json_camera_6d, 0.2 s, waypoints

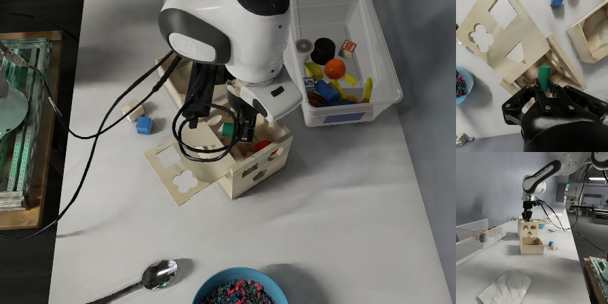R 33 -41 827, -2 45 89, 11 -89 45, 27. Camera 842, 0 -45 -89
{"arm": {"position": [0.033, -0.041, 0.827], "rotation": [-0.994, -0.110, 0.028, 0.111, -0.888, 0.446], "gripper": 0.027}}

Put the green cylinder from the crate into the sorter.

{"arm": {"position": [0.035, -0.022, 0.866], "rotation": [-0.994, -0.100, 0.046, 0.109, -0.887, 0.450], "gripper": 0.000}}
